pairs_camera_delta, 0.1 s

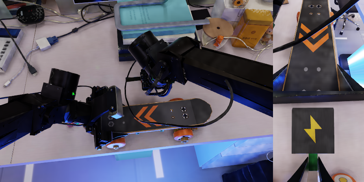R 55 -27 638, -1 8 100, 100 -5 1, 14. L -40 78 571, 81 21 55, 12 86 -50, 80. Camera 605, 0 -49 -87

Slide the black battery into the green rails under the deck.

R: position x=+22 y=+21 z=-48 rotation rx=+0.6 ry=+0.2 rz=+0.1 grip=-14 | L: position x=+0 y=+0 z=+0 grip=-41
